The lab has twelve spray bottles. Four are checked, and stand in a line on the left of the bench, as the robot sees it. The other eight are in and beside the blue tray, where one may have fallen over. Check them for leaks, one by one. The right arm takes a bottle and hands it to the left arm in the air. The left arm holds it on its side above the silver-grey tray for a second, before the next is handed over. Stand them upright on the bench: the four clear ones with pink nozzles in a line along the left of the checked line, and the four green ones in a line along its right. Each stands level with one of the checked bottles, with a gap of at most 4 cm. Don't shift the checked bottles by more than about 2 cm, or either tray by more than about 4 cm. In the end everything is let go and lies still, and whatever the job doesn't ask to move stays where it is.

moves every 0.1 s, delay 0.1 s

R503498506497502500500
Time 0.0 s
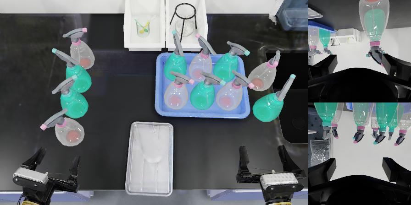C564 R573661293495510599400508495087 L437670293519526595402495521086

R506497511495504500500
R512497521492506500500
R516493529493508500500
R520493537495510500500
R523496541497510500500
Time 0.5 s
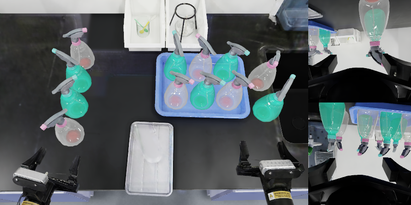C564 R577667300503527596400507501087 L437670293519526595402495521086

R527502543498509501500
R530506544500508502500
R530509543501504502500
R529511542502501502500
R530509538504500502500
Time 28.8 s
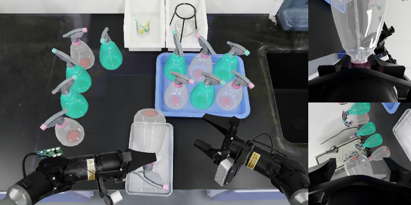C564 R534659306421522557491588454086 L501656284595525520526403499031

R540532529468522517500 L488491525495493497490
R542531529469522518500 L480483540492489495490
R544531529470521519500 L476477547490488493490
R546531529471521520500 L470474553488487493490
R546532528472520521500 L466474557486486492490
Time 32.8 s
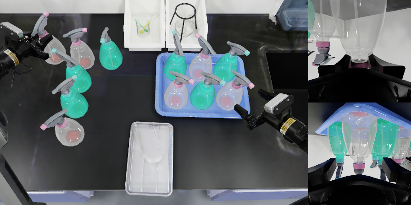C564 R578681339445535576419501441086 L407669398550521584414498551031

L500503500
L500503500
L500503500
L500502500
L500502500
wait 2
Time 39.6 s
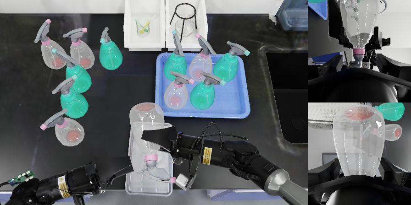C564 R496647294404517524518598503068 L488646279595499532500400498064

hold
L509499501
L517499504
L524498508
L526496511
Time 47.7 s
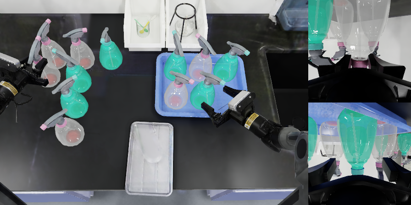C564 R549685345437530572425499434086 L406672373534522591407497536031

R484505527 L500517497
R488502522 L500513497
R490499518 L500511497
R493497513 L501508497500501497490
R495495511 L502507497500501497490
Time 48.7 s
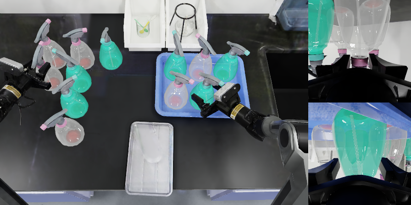C564 R543689353438531572424498435071 L406677373535521591407498536045

R499492505503501500460 L500503498500501499509
R499493504502501500460 L499503498
R500494503502500500460 L500502499
R500495502
R500485501 L496498487
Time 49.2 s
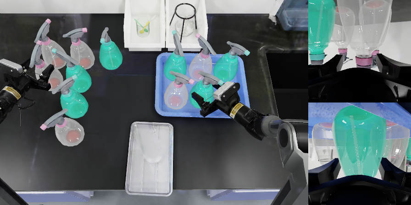C564 R543689354438531573424500435069 L406677372535520591407500536064

R500476500 L491496474
R503465491504498497490 L487486459500500502500
R506460482508496495490 L485476450501501504500
R506461462515492489490 L501458452505503509500
R503467445519490484490 L517446457507504513500
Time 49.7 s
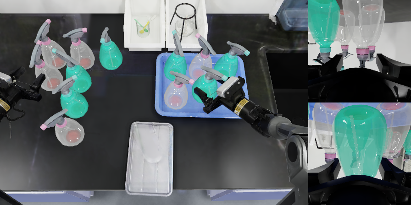C564 R544676352438527573426509434069 L401673359534521592406498535064

R489473436523486482490 L536442465510506516500
R478477435525484482490 L546444469512508516500
R468481438526483483490 L553454470513509517500
R462483441526483483490 L558462470514510517500
R459484447525483484490 L561473467515510518500
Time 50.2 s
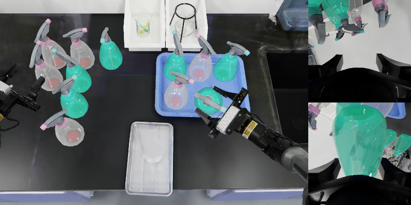C564 R536662326427518566451554432069 L419646343541512591416466542064

R459485453525483485490 L562481465515510518500
R460484461525484487490 L561489463516510517500
R461485468524486487490 L560493463517510516500
R462484473524487488490 L557498461518511516500
R462483476524488488490 L555500460519512515500
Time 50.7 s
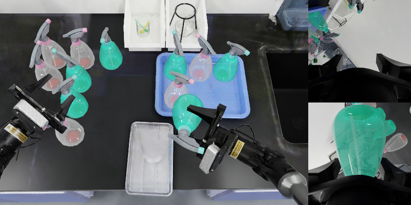C564 R519652309414510551480584450069 L444638326555502584437435543064

R462481479526488488490 L553502458519513515500
R461480481526488489490 L552504457520514514500
R464483484523490490490 L548506457520515514500
R467486487520492491490 L545508458519515513500
R474491492516495492490 L541510458519516512500
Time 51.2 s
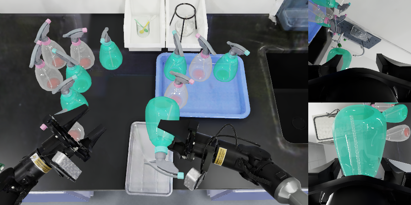C564 R503642297406506533502599487069 L469636303575492565467409526064

R479494496512497493490 L538511459518516512500
R488500502506500496490 L531512466515514511500
R494504506501502497490 L527512472513513509500
R498507508497503498490 L519513483508509508500
R499507510496503499490 L515514490505506506500
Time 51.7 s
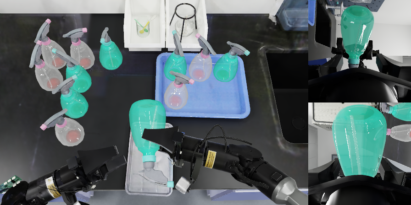C564 R496637292404507527508600505069 L485637280592487536488401495064

R499507509496503499490 L509512500499502504500
R499507509496503499490 L505512508495499503500
R499507509496503499490 L501512515491497501500
R499506507496502499490 L500512517490496501500
R500505504 L500511518490496501500
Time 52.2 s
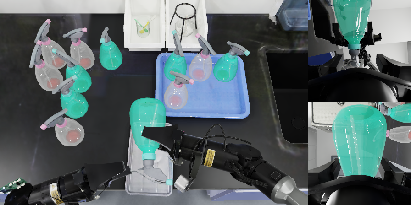C564 R496639294405508529509600503069 L487637275595487530490401489064

R500502502 L500511518490496501500
L500510516491496501500
L500507511494497500500
L500503506497499500500
hold
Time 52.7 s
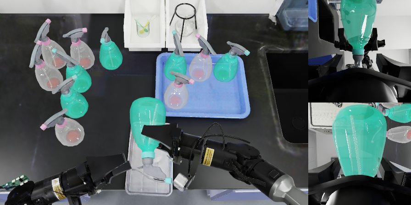C564 R496639295405509529509600500069 L487640279593490535491400496064

hold
L501499497
L501499497
L500499498
L500499498
L500499498
hold
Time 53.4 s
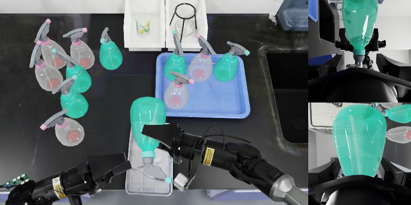C564 R496639295405509529509600500068 L487640280593491534491400497064

hold
hold
hold
hold
L509498502
L517497504500502500500
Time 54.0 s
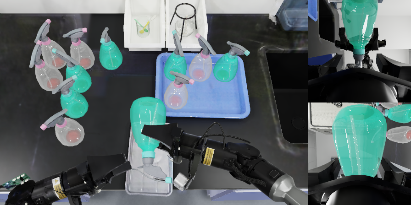C564 R496639295405509529509600501068 L487640279594490533491400497064

L524497508
L526497511500501500500
L524498510
L522497509501501500500
L517497506
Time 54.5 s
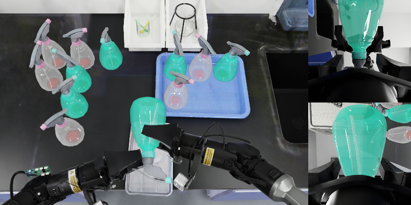C564 R496639295405509529509600501068 L496640282595491530491400499064

L513495503
L509495500
L506495498
L504495497503501499460
L503495497503502499460
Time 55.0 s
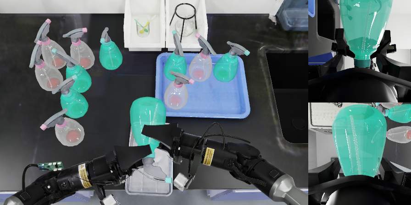C564 R496639295405509529509600501068 L500640284595492531492400500051

L502494496503502499460
R500498499 L502497496502502500469
R500498498 L501497495502502500470
R500499499 L501498496502502500470
R500499499 L501498496
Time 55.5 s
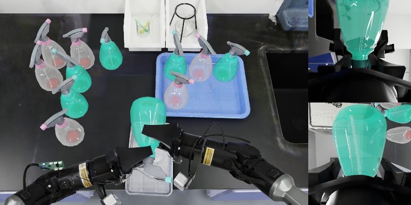C564 R496640295405509529510600500068 L501640284595491531491400500031

L501498496
L501498496
L501498497
L501498497
L501498497
L501498497
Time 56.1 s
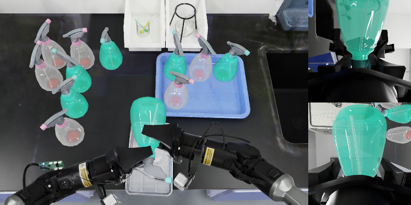C564 R496639295405509529510600501068 L501639284595491530491400499031

L501498497
L501499498
L500499498
L500499498
L500499498
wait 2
R500500500500500500519
R500500500500500500519
R500500500500500500516
L498499505
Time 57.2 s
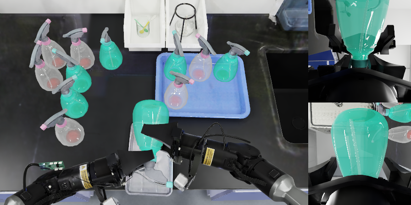C564 R496639295405508529509600501085 L502639282596491527492400498031

L497499508498496500490
L497500507498496500490
L498500507498497500490
R513501497 L499501506499497500490
R525500494 L499501504
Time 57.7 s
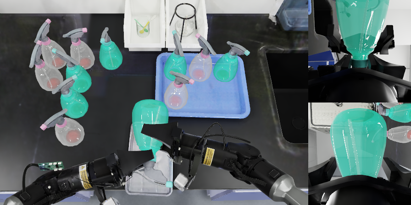C564 R497638295405508529508600501086 L501639282596491528491400498031

R542501490498502500500 L499501503
R552505488496503500500 L500502501
R546514499487507505500
R534521511480511510500
R523526524475514514500
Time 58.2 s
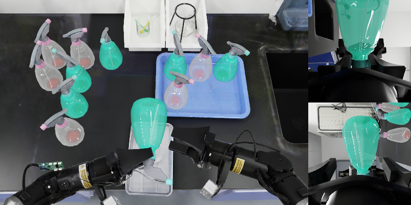C564 R512638292406505533503600496086 L501639283595491530491400498031

R518526532473517516500
R515527537472519517500
R514529538471519517500
R513531538472519516500
R511532536473518516500
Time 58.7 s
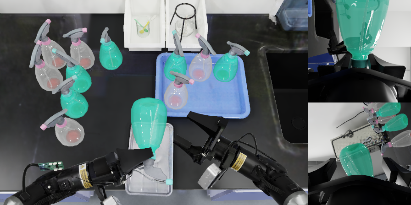C564 R519646304417498556473588462086 L501639283595491530491400497031

R510533534474518516500 L497501509495497497490
R509532532475518515500 L494501518492493494490
R508531530476517516500 L488502532487487490490
R507530529477517516500 L484502541483483486490
R505530527478517517500 L480502548481480484490
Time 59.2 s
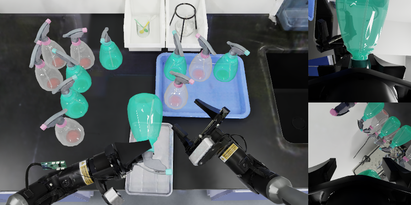C564 R523658317434505575445564447086 L499640289591489539485401506031

R504526527480517517500 L477502552481478482490
R501523527482517518500 L476502552482478481490
R499521526483518518500 L476502551483478480490
R497522526484518518500 L477500550484478479490
R496524525484518518500 L479497548485478479490
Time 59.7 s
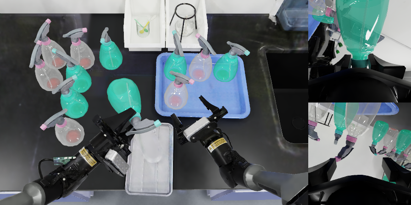C564 R527671328456518588417530453086 L490645312569489571459412526031

R495522522486515516500 L480497546487478478490
R494519519489513514500 L481498545488479478490
R493513515492509511500 L481500543489479478490
R491509512495506508500 L482499542491479478490
R491502506498501504500 L483500540493479478490
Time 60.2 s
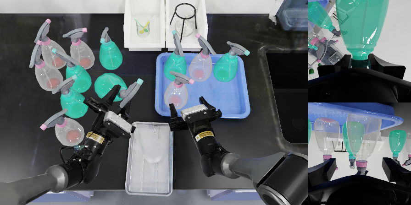C564 R527682337476530592403503474086 L479651334535496594428435524031

R490496502 L484501539494479478490
R490493500503495500500 L485502538495479478490
R489492500504495499500 L486501537496479478490
R489491500504494499500 L486502537497479479490
R489490500505494499500 L486503538497479479490
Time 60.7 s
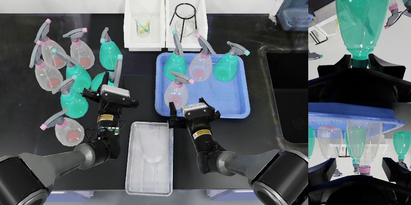C564 R527684338480533592402498479086 L469661352493509599406465496031

R491491500504495499500 L485504538498479479490
R493492500504496499500 L484505538498479479490
R496494500503498499500 L485502535499483481490
R498495500 L488498532500486484490
R499497500 L492491528501491488490
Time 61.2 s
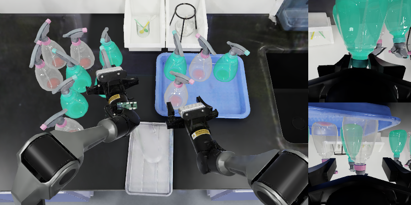C564 R525683338476531592403500475086 L461672364463524590407490465031

L496487525502494492490
L501480518504500497490
L505474513505505500490
L507469510507508503490
L508467511507509503490
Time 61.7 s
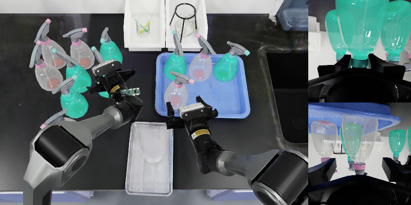C564 R525682338476530592403501474086 L457678369453534581413499450031

L508467511507509503490
L508467510507509504490
L508469509507508504490
L508474508506507504490
L506484506504505504490
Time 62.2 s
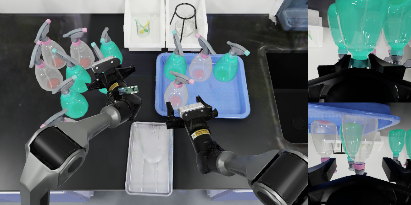C564 R525682338476530592403501474086 L458673370456531584412501453031

L504491504503504503490
L502496502502502502490
L501498501
hold
hold
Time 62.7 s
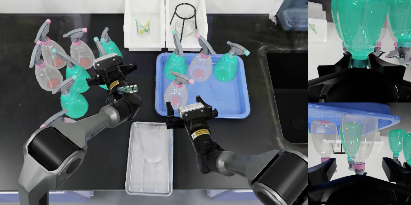C564 R525682338476530592403501474086 L459670372459527587410499457031

hold
R498503511 L497506500
R495506521 L495511500
R493510530 L493515501
R493516532 L493518502
R493517529 L494519502
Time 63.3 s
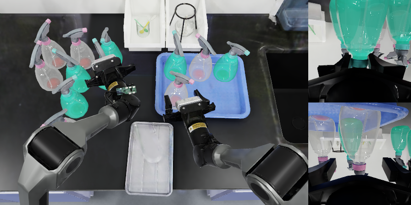C564 R523682345476527593403500475086 L458672372459527587410501457031

R494516526497499500500 L495518502
R495513520 L496515501
R497511515 L496512501
R498509510 L497510500
R499507507 L497508500
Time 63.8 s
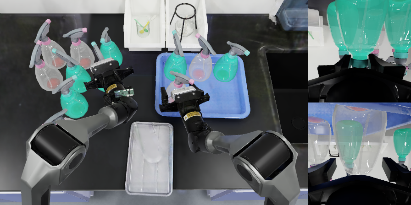C564 R520686354476529593403501474086 L456676372459527587410500457031

R500506504 L498507500
R501505502 L498506500
R502504501498500500460 L498505500499499501534
R502504500498500500460 L498505500499499501534
R502504500498500500460 L498505500499499501529
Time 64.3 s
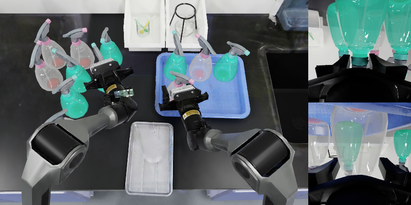C564 R520687355476529593403501474068 L456677373459527587409500457046

R501503500499500500460 L498504499499499501509
R501503500499500500460 L499503499
R501503500499500500460 L499501500
R501502500
R501492500 L508496489
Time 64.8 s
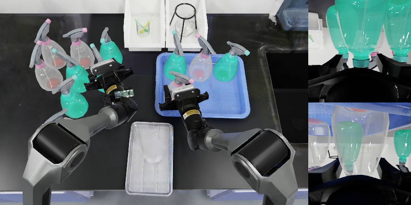C564 R520687355475529592403500474062 L456678373459527587410499457064

R501482500 L517492478
R499470495502496496490 L527487464
R496458491507492492490 L535483455500501500500
R493453484514487486490 L523483459501509504500
R491458476517482481490 L507486466502516509500
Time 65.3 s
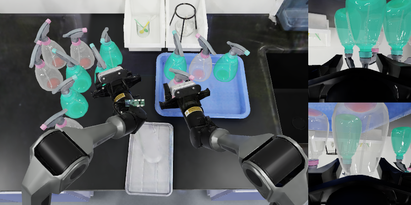C564 R519678353471529591406507468062 L465674360461527588409498460064

R489467470519479478490 L499487473504520513500
R488471467520477477490 L501485478505522515500
R488474466521477478490 L504483478506524516500
R487475465521477479490 L504482477506525517500
R487477464522478479490 L503481474507526519500
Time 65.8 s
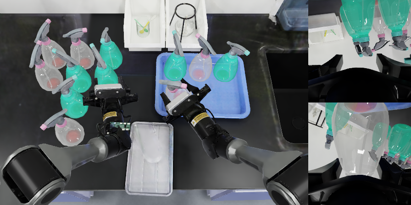C564 R515669341449522583428542445062 L464667350485515598403479488064

R487480464522478480490 L503481472508527520500
R488482463522478480490 L505482469509527521500
R488483463521478481490 L507483468509526521500
R488485462521479481490 L509485466510525521500
R488488462521479481490 L509486465511525522500
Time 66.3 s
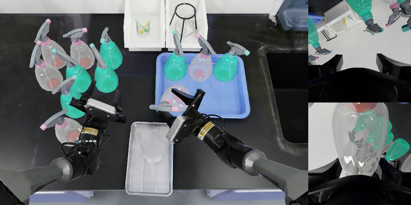C564 R510661326429518568465575443062 L467658337522504597415451521064

R489492462521480481490 L510488464512524522500
R490495463520480481490 L512490463512523522500
R490496463520480482490 L513492462512522522500
R489497463519481482490 L513493461512521522500
R488499463519481482490 L513496461513520521500
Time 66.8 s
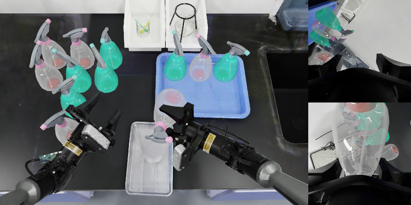C564 R505657311415521549504594465062 L473651319557498582448422534064

R486500464519481482490 L514498461512519520500
R483499468517483484490 L514499461512519519500
R482497473515485487490 L514500462511518519500
R483497481512489490490 L514501464510517519500
R485498486509492492490 L514502466509517518500
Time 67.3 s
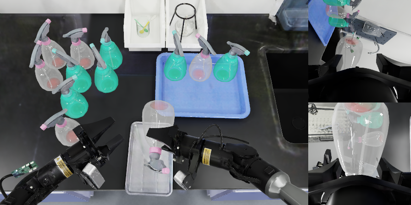C564 R500655297410530532529595493062 L479649300580502561486404522064

R490500495504497496490 L513501470508516517500
R495502501 L513499473507516516500
R498503506498503500490 L513498479505514513500
R498503507497504500490 L513498484503512511500
R498502507497504500490 L511497491500508507500
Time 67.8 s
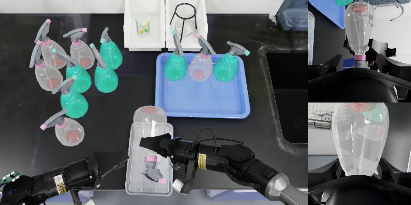C564 R497654293409532527535594504062 L485650282591520536523403496064

R499502507497504501490 L509496497497505504500
R499502507497504501490 L506495506494500499500
R499503505497503501490 L505493512491496495500
R499503503 L505492517490493492500
R500503501 L504491519490492491500
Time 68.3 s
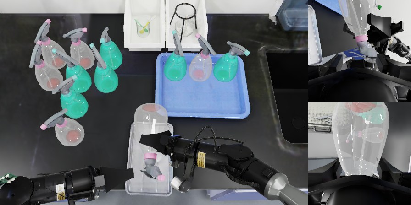C564 R497654295410532530534594501062 L486651275592530525535408483064

L504491520490492491500
L504491520490491491500
L503491519491492491500
L503491516493493492500
L502491511495495493500
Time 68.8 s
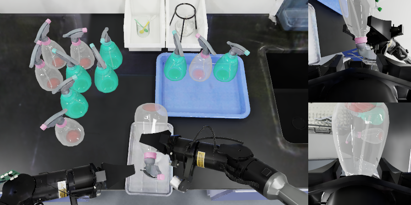C564 R497655295410532530534594501062 L487651278592529527532406490064

L501492507497496495500
L501494503498498496500
L501496501
L501498499
hold
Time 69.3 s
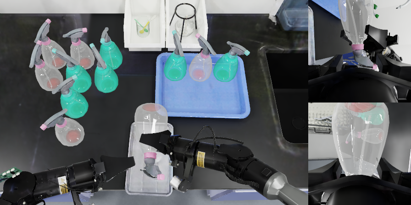C564 R497655295410532530534594501062 L487649280592525530528404494064

hold
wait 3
L509504503500501501500
L517507507499501502500
L524509512499500503500
L526509516499499503500
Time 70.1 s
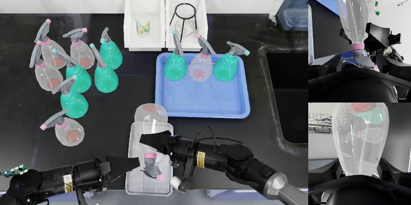C564 R497655295410532530534594500062 L491651280593527527529404495064

L524508515500499503500
L521506513501499503500
L516504509
L513499505502501501500
L508497501502502500500
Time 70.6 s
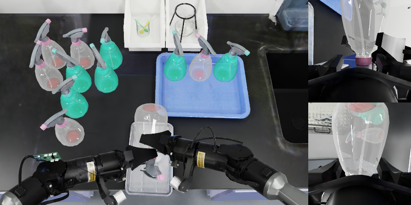C564 R497655295410532530534594500062 L500656286590533528534406501064

L506495499503502500500
L504493498503502499460
L502493498504502499460
L501492497504503499460
R499497500 L499497497503502501469
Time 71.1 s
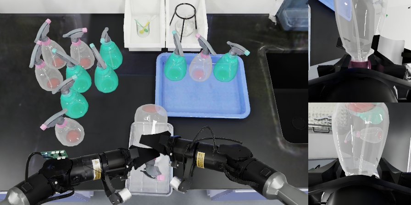C564 R497656295410533529535594500062 L502656287590532528533406501032

R499497500 L499498496503502501470
R500497501 L499498496503502501470
R500497501 L498498497503502501490
R500497501501500500526 L498498498502502500490
R499498500501500500526 L499498497
